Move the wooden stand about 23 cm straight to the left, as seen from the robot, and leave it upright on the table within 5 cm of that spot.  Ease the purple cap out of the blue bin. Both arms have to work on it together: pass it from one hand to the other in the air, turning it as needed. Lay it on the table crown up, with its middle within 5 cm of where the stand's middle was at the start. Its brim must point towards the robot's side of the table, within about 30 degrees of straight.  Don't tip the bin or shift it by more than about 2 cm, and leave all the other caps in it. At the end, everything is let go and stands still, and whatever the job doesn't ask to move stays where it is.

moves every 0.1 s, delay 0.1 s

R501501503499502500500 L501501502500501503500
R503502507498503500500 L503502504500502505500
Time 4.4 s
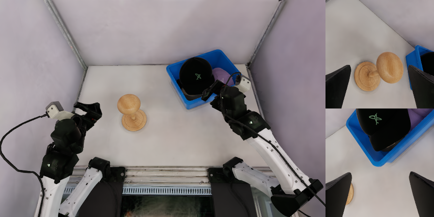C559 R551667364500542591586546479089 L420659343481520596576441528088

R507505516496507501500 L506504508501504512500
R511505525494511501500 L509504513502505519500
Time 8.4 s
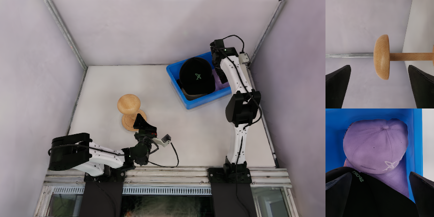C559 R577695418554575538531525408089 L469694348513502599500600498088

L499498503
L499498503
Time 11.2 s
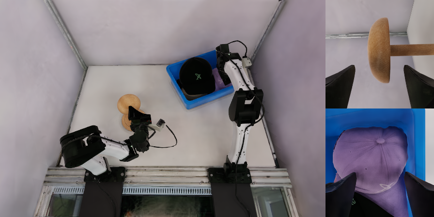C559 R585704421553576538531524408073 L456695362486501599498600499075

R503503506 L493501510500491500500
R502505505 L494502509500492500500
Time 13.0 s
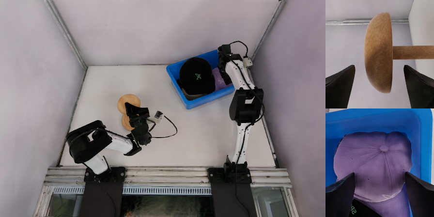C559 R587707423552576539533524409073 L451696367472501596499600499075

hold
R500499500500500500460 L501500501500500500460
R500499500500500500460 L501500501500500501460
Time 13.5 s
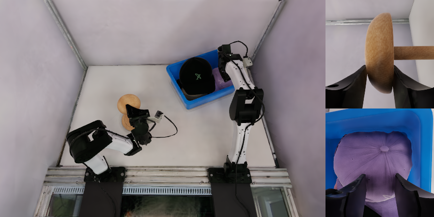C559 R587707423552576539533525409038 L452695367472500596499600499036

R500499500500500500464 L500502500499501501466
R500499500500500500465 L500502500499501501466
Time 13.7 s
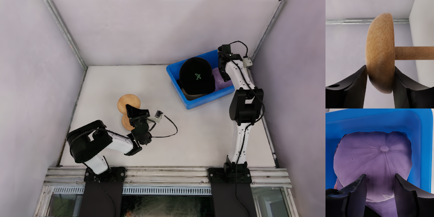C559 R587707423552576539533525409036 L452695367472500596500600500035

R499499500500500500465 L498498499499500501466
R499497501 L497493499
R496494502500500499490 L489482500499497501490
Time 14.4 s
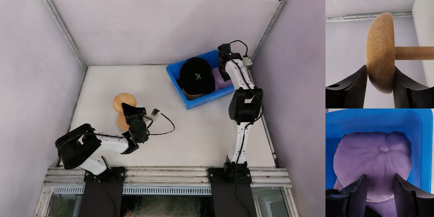C559 R586706423553576538533523408036 L445691367466502594496600496035

R488480503503501493490 L455489501502486498490
R489478501503501491490 L453491499502486498490
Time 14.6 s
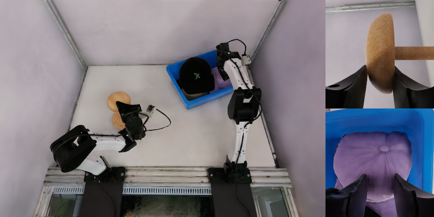C559 R585705424554575538534522409036 L437690368458502591497600496035

R491477501503501490490 L452491497503486497490
R493475500504502488490 L453491498504486497490
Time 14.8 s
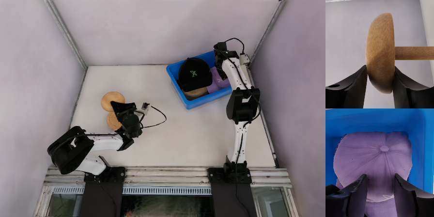C559 R583703424556574538535521409036 L431690368452503587496600495035

R494473500505502486490 L454492498504487497490
R495471500506503485490 L456492499504487497490
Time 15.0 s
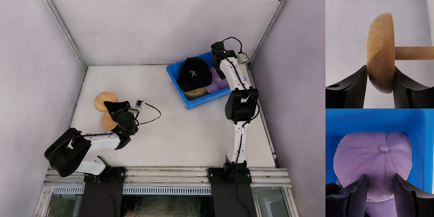C559 R582701424560570539537519409036 L421690368442503581497600494035

R495467500507503484490 L455491499505488497490
R495464499508503483490 L456490500506488497490
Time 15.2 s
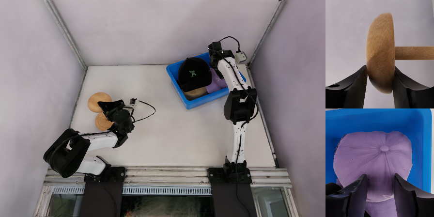C559 R581700423563568539538517409036 L416690368437503577497600493035

R497466500509503484490 L463490501506491497490
R498463499510503483490 L466491501506492498490
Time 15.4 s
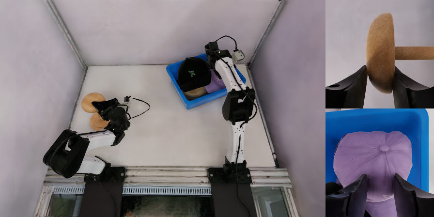C559 R579697423568562540539515409036 L406690367429504570498600493035

R499461499510503483490 L471492502506493498490
R500460499511503483490 L475492503506494498490
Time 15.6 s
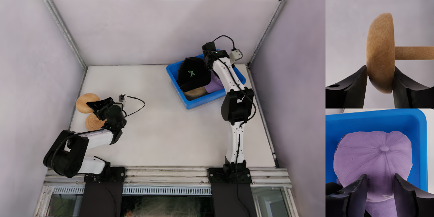C559 R579696423571558540540514410036 L401690367426504567498600492035

R501457498511503483490 L484498503507497498490
R502456498512503483490 L493502504507499498490
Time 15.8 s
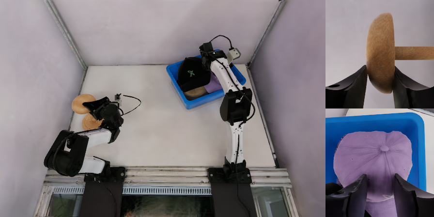C559 R578695423573554541541512410036 L398691367423504564498600491035

R502455497512503484490 L499503505508501498490
R503456497513503486490 L499500503509501498490
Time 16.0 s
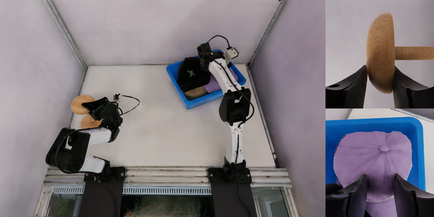C559 R577693423577548542543510410036 L397693368422505563498599490035

R504455496513503488490 L499500501509501498490
R504455496513504488490 L499502500507502498490
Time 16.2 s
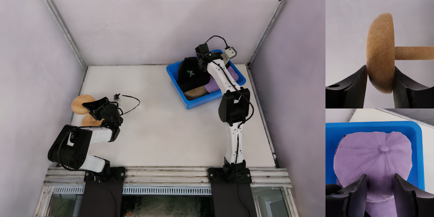C559 R577692423578546543544509411036 L396694368422504563499600492035

R505453495513504488490 L500504500506502499490
R505453495513504489490 L500505500504502499490
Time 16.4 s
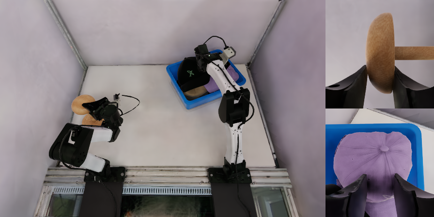C559 R576691423579542544545508411036 L396694368422503562500600495035

R505454495513504490490 L501505501503502499490
R506454495513505491490 L501506501
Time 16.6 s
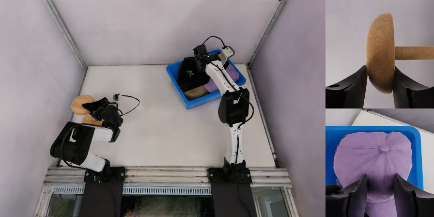C559 R576691423580540544546507411036 L396695368422502562500600497035

R506455495513505492490 L501506501
R507456494513505493490 L501505501
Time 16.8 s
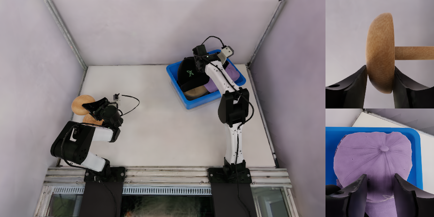C559 R576690423581538545546506411036 L396695368422502562500600498035

R507457495513505494490 L501505501
R507458495513505495490 L501505501
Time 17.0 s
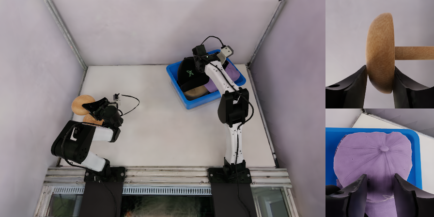C559 R576690423582537544546505411036 L396695368422501562500600498035

R506458495513505496490 L501505501
R506459495513505496490 L501505501
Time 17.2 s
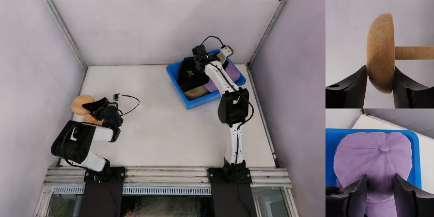C559 R576689423582537544546505411036 L396695368422501562501600498035

R506460495513504497490 L501505501
R505464496512504497490 L501504502
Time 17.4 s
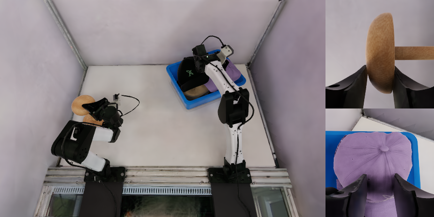C559 R577686422583534545545507411036 L396695367422501562500600499035

R504474498509503498490 L501504502
R503491500504502498490 L501504502
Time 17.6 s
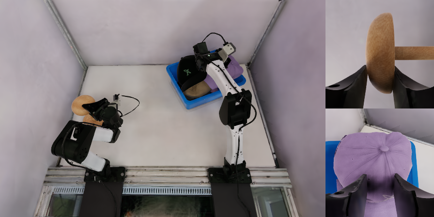C559 R578678421584529545543514411035 L396695367422501563500600499035

R500506503 L501504502
R498512504 L501504502
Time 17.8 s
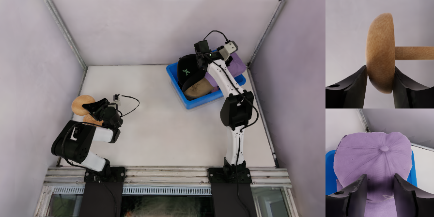C559 R578676421585527545542516411035 L396695367422501563501600499035

R497513503497499501490 L501504501
R497514503497499501490 L501504501
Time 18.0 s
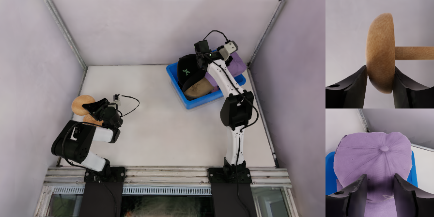C559 R578676421585527545542516411035 L396695367422501563501600500035

R497513503496499501490 L501504501
R497513503496499501490 L501504501
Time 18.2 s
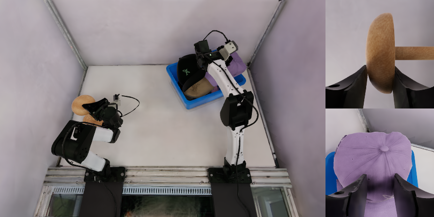C559 R578676421585527545542517411035 L396695367422501563501600500035

R497513502496499501490 L501504501
R498511501496499501490 L501503501
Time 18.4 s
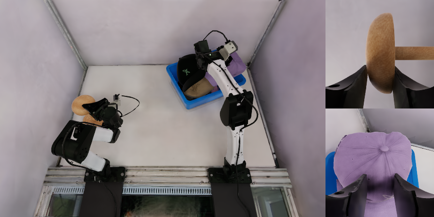C559 R578676422585527545542517411035 L396695367422501563501600500035

R498508500496498500490 L501503501
R499505499497498500490 L501504501
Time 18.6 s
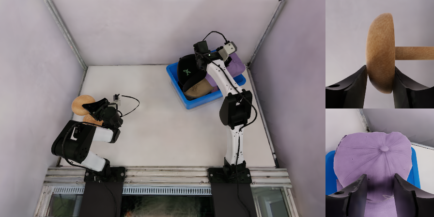C559 R578678422585527544541516410035 L396695367422501563501600500035

R499503499497498500490 L501503501
R499503499497498501490 L501503501
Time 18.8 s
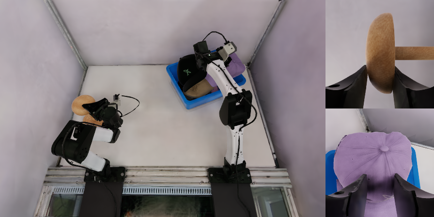C559 R578678422585527545542516411035 L396695367422501563501600500035

R499503499 L501503501
R500502498 L501503501
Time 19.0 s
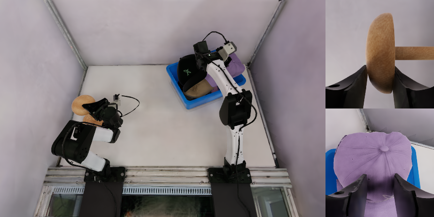C559 R578679422585528545542515411035 L396695367422501563501600500035

R501501498 L501503501
R501500498 L501503501
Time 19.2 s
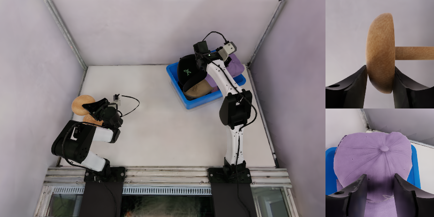C559 R577679422584529545543514411035 L396695367422501563501600500035

R501498498 L501503501
R501496499 L501503501
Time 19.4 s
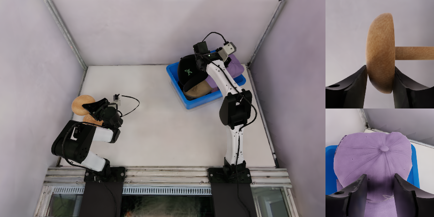C559 R577680422584529545543513411035 L396695367422501563501600500035

R501496499 L501503501
R501497499 L501503501
R501496499 L501503501499501501536
R501496499 L501503501499501501536
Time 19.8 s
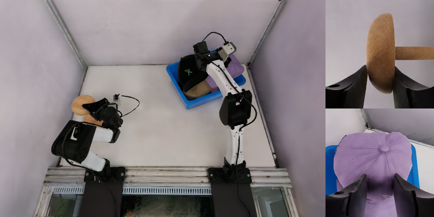C559 R577680422584529545543513411035 L396695367423501563501600500035

R503494499 L501503501498501501534
R504491500500499500490 L499493498502498500500
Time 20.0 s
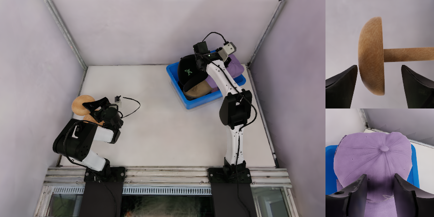C559 R577680422584530545543513411035 L397699368425503566500600495068

R515490500500496500490 L503487497506498499500
R525488500501493500490 L509487498506500499500
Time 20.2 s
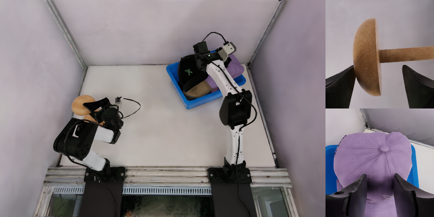C559 R577680422584530546545511411035 L397699369425504566499600493070

R537485501502490501490 L524487499505504499500
R547477505506489502490 L536486500505507499500
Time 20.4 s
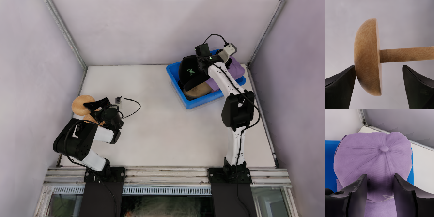C559 R581682420583531547547507412035 L398699369426504567499600493070

R536474511509490502490 L531487499505506499500
R531474510509488502490 L531487499504505499500
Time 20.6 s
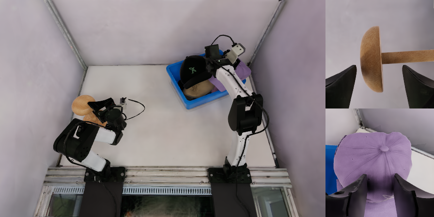C559 R589681418581532549549507413035 L405699370432503573499600494070

R527476508507485503490 L532488500503505499500
R523481506506485503490 L533487500502505499500
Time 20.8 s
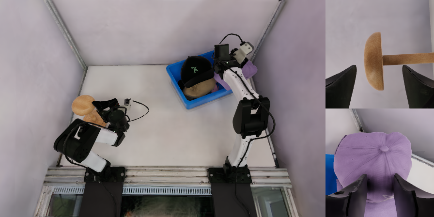C559 R595678418578532553554509416035 L410698370436503577498600494070

R515472494505486505490 L538485504500507500500
R504464485506488507490 L536485505498506501500
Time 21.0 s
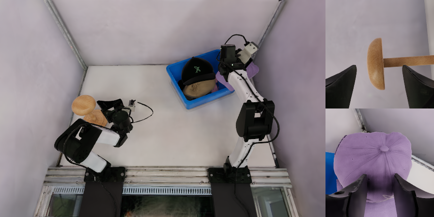C559 R600677417575534557557509419035 L417698372442504581497600493070

R493461477505488509490 L539485506496507502500
R490471481503490508490 L529488503497504502500
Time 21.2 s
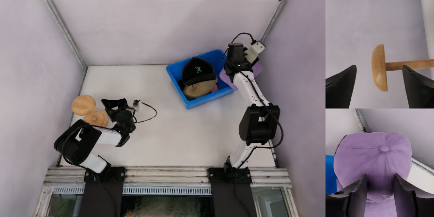C559 R600670413571535561561514422035 L424697373446505584496599491070

R486479478501491509490 L528488501496504503500
R481486477499491510490 L529488499495504504500
